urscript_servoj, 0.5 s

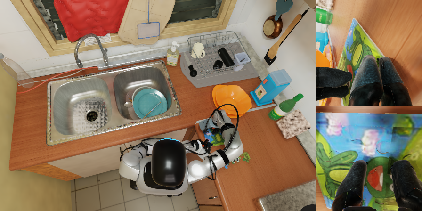R joints -94 -75 114 16 18 -3 71, 270 -276 15, -12 -3 -99, 96 24 -12, 28. L joints -56 -17 -79 21 17 25 -13, 188 -261 13, 22 -88 -43, -47 29 -84, 0. Camera -118 26 1010, 47 2 -88, 7 -100 2
servoj([-1.6437, -1.3047, 1.9882, 0.2822, 0.3110, -0.0527, 1.2420]) # right
rq_move(165) # right
servoj([-0.9812, -0.3020, -1.3770, 0.3733, 0.3052, 0.4423, -0.2237]) # left
rq_move(255) # left

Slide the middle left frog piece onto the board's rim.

servoj([-1.6477, -1.3004, 1.9929, 0.2784, 0.3137, -0.0557, 1.2449]) # right
rq_move(162) # right
servoj([-0.9663, -0.2829, -1.4026, 0.3905, 0.2871, 0.4722, -0.2752]) # left
